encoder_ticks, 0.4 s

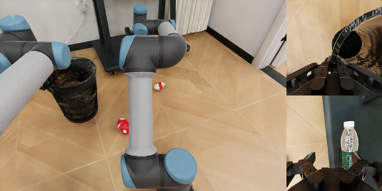R joints -201 -46 59 -113 -86 -108, 815 -377 183, 19 0 -98, 98 -5 19, 85. L joints -204 -96 104 -101 -92 -64, 469 146 318, 4 -5 -100, 63 -77 7, 9. Camera -202 5 852, 65 -27 -71, -38 -92 0
-243,1522,2721,764,1069,817,85,-278,956,3226,900,1001,1322,9

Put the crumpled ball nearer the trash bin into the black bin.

-220,1354,3025,647,1046,988,85,-278,956,3226,900,1001,1322,0
